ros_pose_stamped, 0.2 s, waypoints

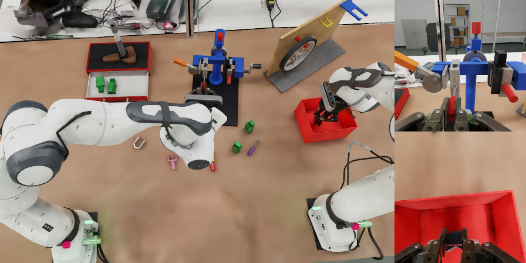R 402 -535 92, -1 34 -94, 100 3 0, 25. L 447 -30 313, 96 -13 -26, -13 -99 0, 13. Camera -164 24 1267, 41 -2 -91, -6 -100 -1
right_pose: {position: {x: 0.4021, y: -0.5355, z: 0.0922}, orientation: {x: -0.687, y: -0.706, z: -0.120, w: 0.123}}
right_gripper: {position: 0.0247}
left_pose: {position: {x: 0.4470, y: -0.0298, z: 0.3131}, orientation: {x: 0.792, y: -0.051, z: 0.607, w: 0.040}}
left_gripper: {position: 0.0133}

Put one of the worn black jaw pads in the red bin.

right_pose: {position: {x: 0.4033, y: -0.5336, z: 0.0856}, orientation: {x: -0.687, y: -0.706, z: -0.122, w: 0.124}}
right_gripper: {position: 0.0000}
left_pose: {position: {x: 0.4469, y: -0.0298, z: 0.3130}, orientation: {x: 0.792, y: -0.051, z: 0.607, w: 0.040}}
left_gripper: {position: 0.0004}
